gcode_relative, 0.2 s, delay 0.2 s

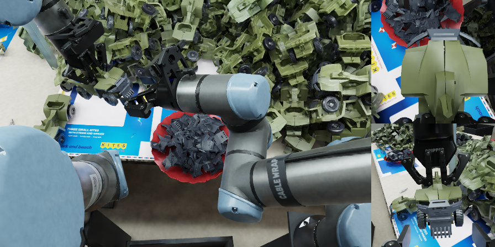R 255 165 257, 33 82 -46, 91 -40 -7, 78. L 300 268 219, -13 -32 -94, -92 40 -1, 18. Camera -118 -10 731, 53 7 -85, 12 -99 -1

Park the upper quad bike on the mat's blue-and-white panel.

T1 G91 G1 X-10.8 Y-34.1 Z21.8 A4.2 B5.8 C-1.3 S78.1
T2 G91 G1 X0.0 Y0.0 Z0.0 A0.0 B0.0 C0.0 S0.5
